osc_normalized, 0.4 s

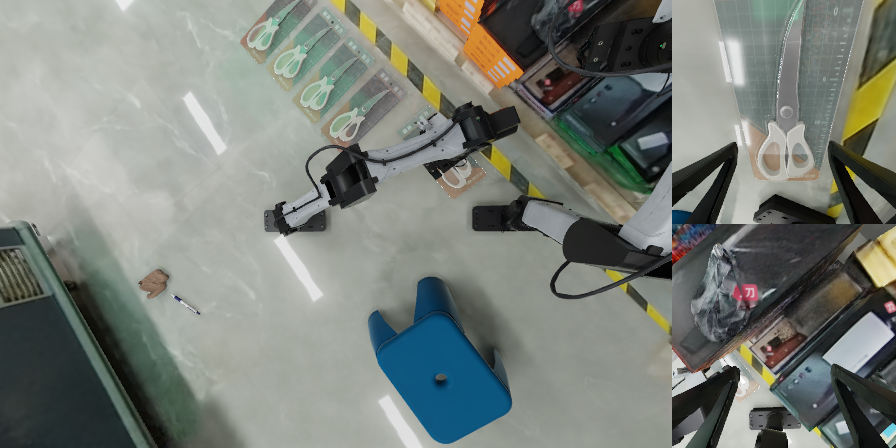R 278 -356 307, 44 0 -90, -1 -100 0, 98. L 169 -137 42, -1 2 -100, 61 -79 -3, 96. Camera 23 -4 853, -4 21 -98, -2 -98 -21

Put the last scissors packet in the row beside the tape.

[0.000, 0.000, 0.000, 0.000, 0.000, 0.000, -1.00, 0.004, 0.003, -0.112, 0.000, 0.012, 0.006, -0.96]
